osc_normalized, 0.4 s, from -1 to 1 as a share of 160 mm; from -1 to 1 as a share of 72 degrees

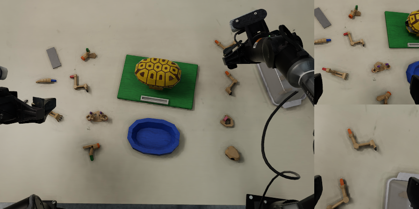R 419 -235 120, 48 5 -87, 32 -94 12, 100. L 246 280 216, 51 -34 -79, -25 -94 24, 100. Camera 7 -7 865, 33 1 -94, 0 -100 -1

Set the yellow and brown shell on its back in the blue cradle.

[0.001, -0.004, 0.001, 0.003, -0.002, 0.003, -1.00, 0.000, 0.000, 0.000, 0.000, 0.000, 0.000, -1.00]
